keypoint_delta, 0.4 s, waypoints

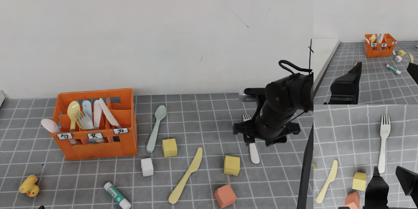R 234 564 363, 2 99 15, 100 -1 -6, 43. L -251 422 146, 10 37 92, 99 -1 -10, 100. Camera 621, -2 75 66, 100 3 0

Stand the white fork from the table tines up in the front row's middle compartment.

R504547503503499500494500499
